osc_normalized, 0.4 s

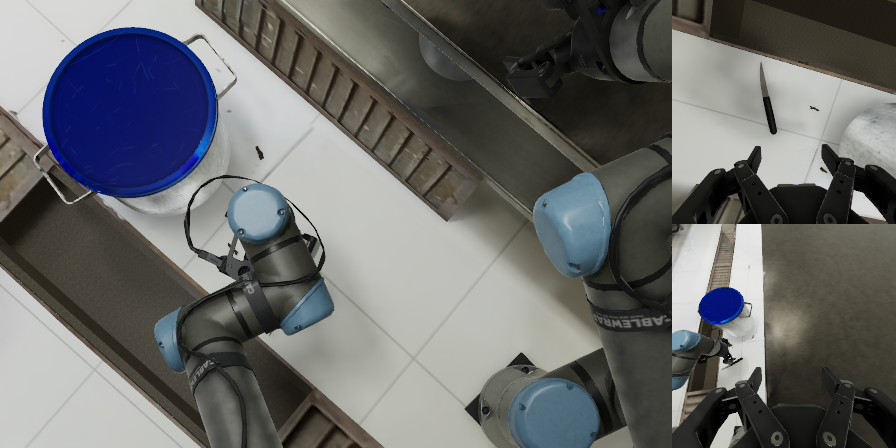R 377 -433 568, 48 -2 -88, -1 -100 2, 87. L 488 -98 105, 4 -1 -100, 92 38 3, 88. Camera 282 -38 1436, 11 -11 -99, -69 -73 0

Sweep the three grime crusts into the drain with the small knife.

[0.000, 0.000, 0.000, 0.000, 0.000, 0.000, -0.99, -0.164, -0.056, -0.217, 0.018, 0.043, 0.171, -1.00]
